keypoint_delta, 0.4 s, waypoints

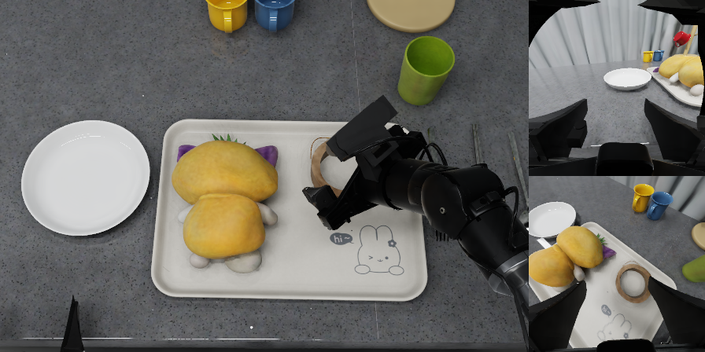R 105 736 349, -45 75 49, 74 -1 68, 99. L -289 797 178, -1 19 98, 99 13 -2, 100. Camera 849, 1 91 42, 100 -1 0

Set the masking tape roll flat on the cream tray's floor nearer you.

R500495499495498499502497505
